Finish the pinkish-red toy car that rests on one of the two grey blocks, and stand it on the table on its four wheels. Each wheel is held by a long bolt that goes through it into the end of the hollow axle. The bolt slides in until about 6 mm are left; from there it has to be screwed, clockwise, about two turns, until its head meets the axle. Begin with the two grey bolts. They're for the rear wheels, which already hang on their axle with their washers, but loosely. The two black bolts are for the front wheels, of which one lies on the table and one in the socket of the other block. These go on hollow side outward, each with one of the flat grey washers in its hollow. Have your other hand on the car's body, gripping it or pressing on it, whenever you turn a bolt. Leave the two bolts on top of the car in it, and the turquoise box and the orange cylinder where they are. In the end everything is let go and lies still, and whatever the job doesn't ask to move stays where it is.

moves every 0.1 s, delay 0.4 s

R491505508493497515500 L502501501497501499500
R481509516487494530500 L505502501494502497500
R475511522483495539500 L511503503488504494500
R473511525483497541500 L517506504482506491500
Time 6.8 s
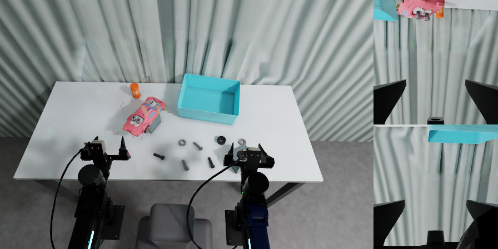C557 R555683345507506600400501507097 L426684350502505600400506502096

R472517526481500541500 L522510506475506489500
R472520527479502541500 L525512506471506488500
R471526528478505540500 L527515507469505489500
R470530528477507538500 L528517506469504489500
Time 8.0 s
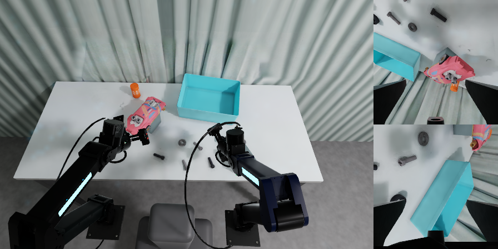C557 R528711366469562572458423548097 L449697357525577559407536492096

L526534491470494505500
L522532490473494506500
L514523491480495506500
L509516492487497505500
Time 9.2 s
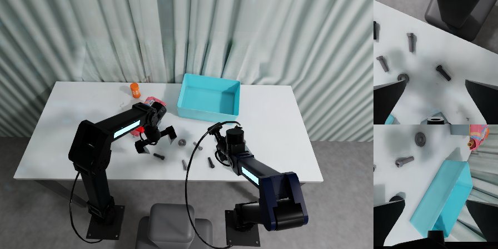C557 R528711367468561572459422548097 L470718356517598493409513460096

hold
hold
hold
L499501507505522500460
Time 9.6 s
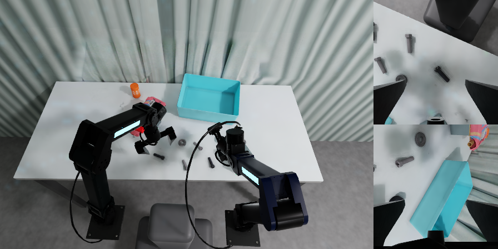C557 R528711367468561572459422548097 L470719355516598492409512460096

L498502513509545499460
L497503517511559499471
L496503518511563499490
L496507518510564499500
L497511518509565499500
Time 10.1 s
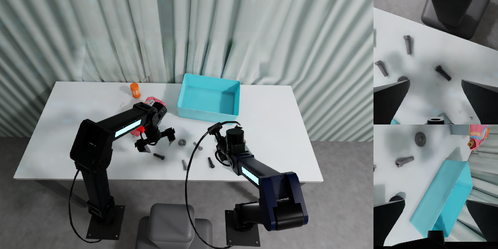C557 R528711367468561572459422548097 L470719356515599492404513475074

L497519517509565499500
L498525518509565499500
L498533518509565498500
L499538518508565498500
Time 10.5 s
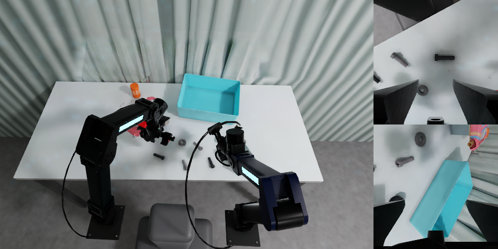C557 R528711367468561572459422548097 L468721363511599494414513549055

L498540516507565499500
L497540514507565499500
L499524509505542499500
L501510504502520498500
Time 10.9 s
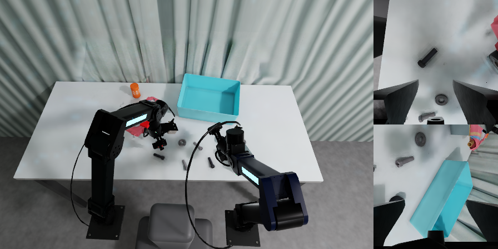C557 R528711367468561572459422548097 L466732369507600496475506597055

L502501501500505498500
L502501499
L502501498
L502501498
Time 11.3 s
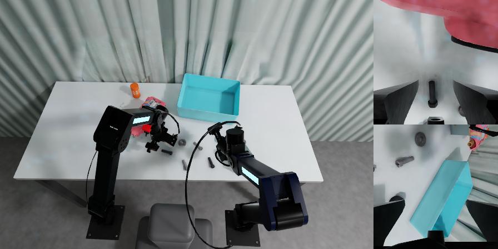C557 R528711367468561572459422548097 L464743374505600499540499592055

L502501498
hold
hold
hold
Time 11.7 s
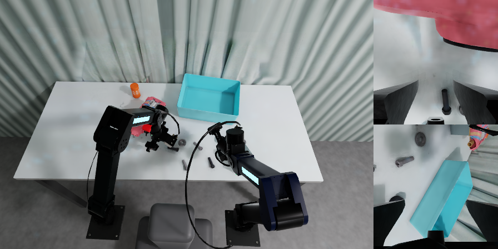C557 R528711367468561572459422548097 L464743374505600499541499591055

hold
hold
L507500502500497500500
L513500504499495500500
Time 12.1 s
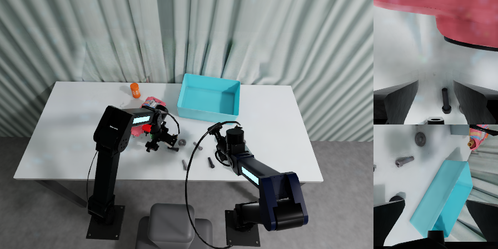C557 R528711367468561572459422548097 L465744374507600498541499591055

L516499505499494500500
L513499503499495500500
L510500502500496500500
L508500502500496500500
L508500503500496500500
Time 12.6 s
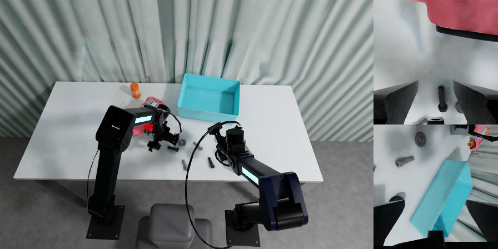C557 R528711367468561572459422548097 L468744376507600498537499593055

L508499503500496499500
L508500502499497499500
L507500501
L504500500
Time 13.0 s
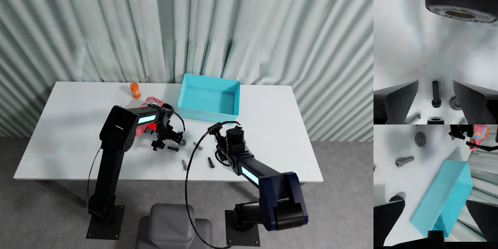C557 R528711367468561572459422548097 L471744377507600498534499594055

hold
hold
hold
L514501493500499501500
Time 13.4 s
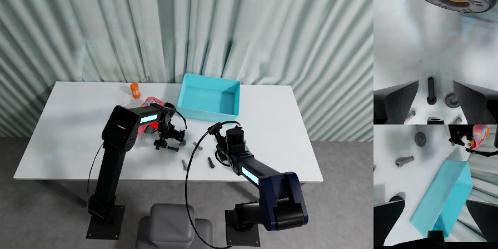C557 R528711367468561572459422548097 L473744377508600498531500595055

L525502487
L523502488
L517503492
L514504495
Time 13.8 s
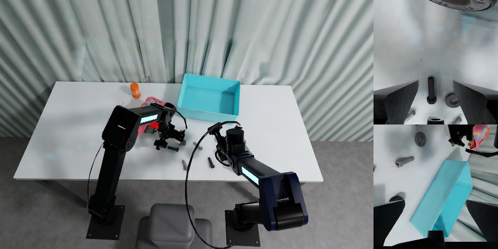C557 R528711367468561572459422548097 L474744377508600498530500595055

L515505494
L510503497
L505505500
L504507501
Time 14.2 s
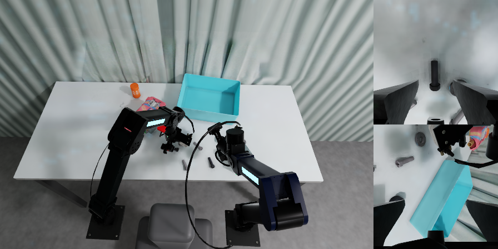C557 R528711367468561572459422548097 L483745372507600497530501595055

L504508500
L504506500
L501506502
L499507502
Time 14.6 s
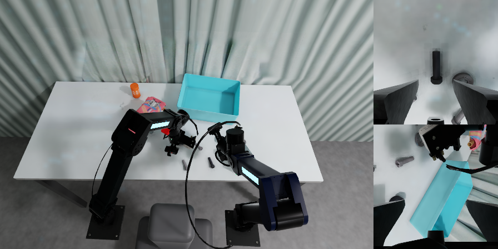C557 R528711367468561572459422548097 L486747371507600497530501595055

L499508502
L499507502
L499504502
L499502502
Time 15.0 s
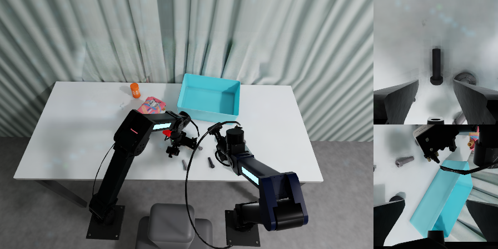C557 R528711367468561572459422548097 L487749370508600497530501595055

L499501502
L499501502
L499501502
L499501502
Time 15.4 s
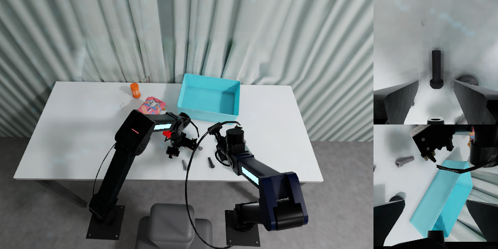C557 R528711367468561572459422548097 L487751370508600497530501595055

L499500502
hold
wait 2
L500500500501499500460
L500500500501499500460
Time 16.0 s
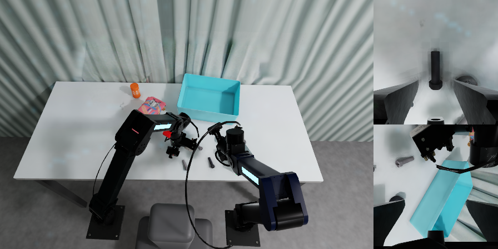C557 R528711367468561572459422548097 L487751371507600498530500595055

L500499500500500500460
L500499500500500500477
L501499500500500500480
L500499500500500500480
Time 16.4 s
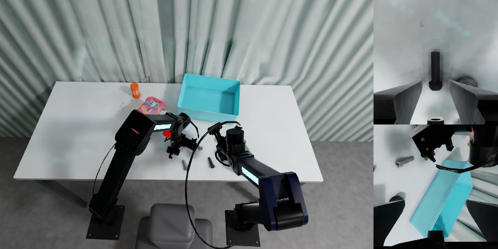C557 R528711367468561572459422548097 L487751371507600498530500596032

L500499500500500500480
L496489498
L492479496
L488483495
L487493495
L488504495
